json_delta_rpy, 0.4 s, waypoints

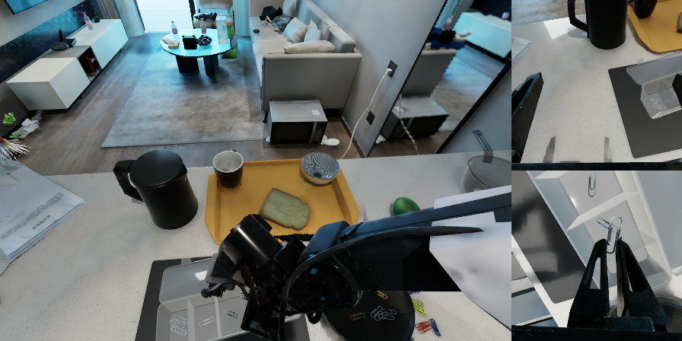R 274 34 116, 13 26 -96, 95 -30 4, 7. L 148 322 285, 96 -8 -26, -10 -99 -8, 101. Camera 170 37 573, 68 -1 -74, 0 -100 0

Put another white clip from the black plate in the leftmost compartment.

{"right": {"position": {"x": -20.8, "y": 115.4, "z": -4.8}, "rotation": {"roll": 6.4, "pitch": -3.4, "yaw": 3.5}, "grip": 0.00}, "left": {"position": {"x": -0.1, "y": -0.3, "z": -3.0}, "rotation": {"roll": 0.0, "pitch": -0.1, "yaw": -0.1}}}
